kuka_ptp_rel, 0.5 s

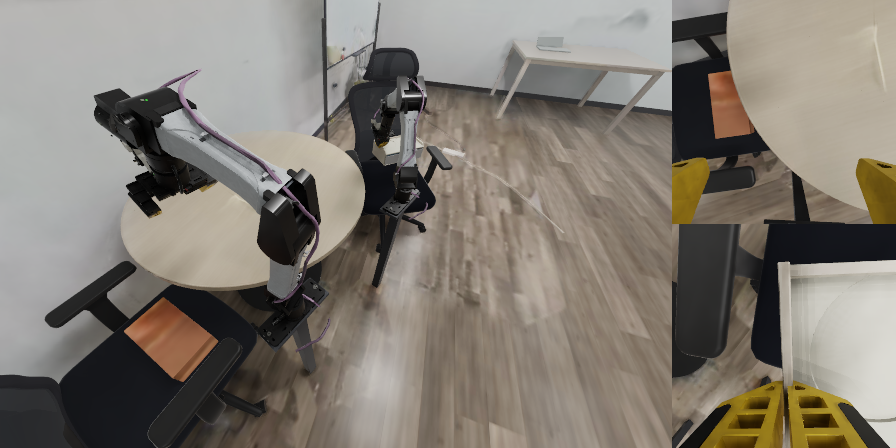R joints -47 121 85 -42 -3 -17, 304 -624 12, 17 -12 -98, -49 -87 2, 2. L joints 13 76 97 -83 5 11, 271 360 303, 48 2 -88, 2 -100 -2, 94. Camera -254 450 660, 42 -53 -74, -77 -64 2

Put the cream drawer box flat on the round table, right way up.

R: PTP_REL {A1 5.17, A2 -7.07, A3 5.26, A4 -14.15, A5 -2.75, A6 -15.86}
R: GRIP(0.0)
